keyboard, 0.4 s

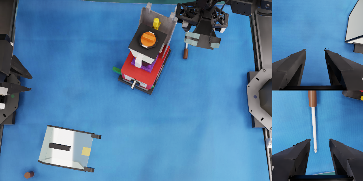R 186 697 355, -9 100 0, -98 -8 18, 24. L -257 564 147, 50 87 -1, 1 -1 -100, 24. Camera 790, 1 97 22, 100 -1 0

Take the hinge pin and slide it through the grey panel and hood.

R> f10 q1 x1
